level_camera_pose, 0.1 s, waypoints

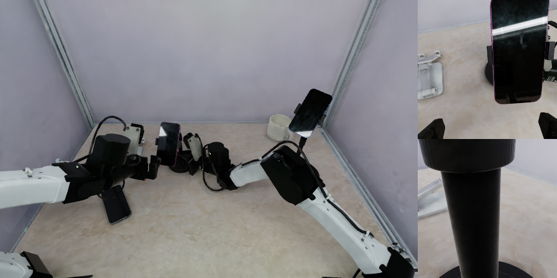R -113 619 641, -84 12 53, 53 1 85, 16. L -204 495 496, 23 50 84, 97 -3 -25, 91. Camera 661, 0 64 77, 100 0 0
R472655410416512553553501585016 L449624374523550584597497475091

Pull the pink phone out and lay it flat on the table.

R472647410415505553553501585000 L449624374523550584597497475092
